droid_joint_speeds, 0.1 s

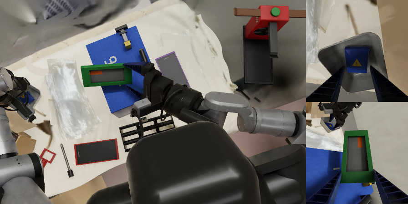R joints -18 -46 49 -134 6 37 -104, 368 15 213, 65 69 -32, 60 -20 78, 70. L joints -44 37 -8 -48 36 76 -109, 470 397 7, 9 3 -100, -40 92 -1, 58. Camera 125 9 1110, 16 -5 -99, -30 -95 0

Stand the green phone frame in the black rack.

[0.30, -0.24, 0.06, -0.04, 0.37, -0.57, -0.16, 0.72, 0.13, 0.17, 0.08, -0.68, 0.06, 0.52, -0.20, 0.44]
